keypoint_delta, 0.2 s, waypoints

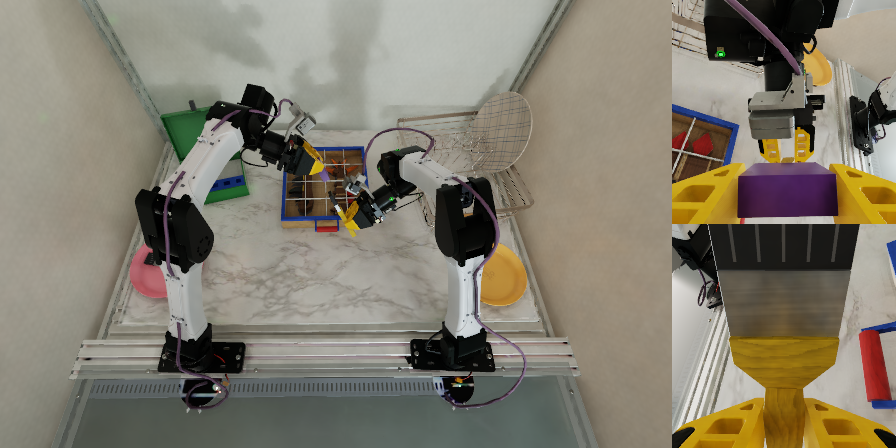R 48 720 429, -80 45 -39, -11 54 84, 18. L -31 575 502, 91 39 -11, 10 -48 -87, 41. Camera 854, 2 86 51, 100 -2 0

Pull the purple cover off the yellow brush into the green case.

R497502499492498516495478487 L495500501493524529501486457
